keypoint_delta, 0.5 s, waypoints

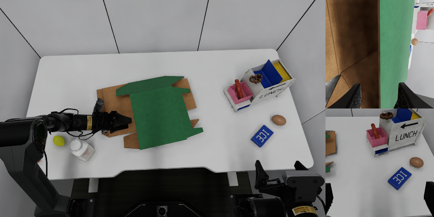R 320 611 111, 5 51 86, 100 -5 -3, 100. L -138 794 308, 89 44 15, 43 -90 9, 38. Camera 880, 0 91 42, 100 0 0

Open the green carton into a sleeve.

L535516506498502499502495499
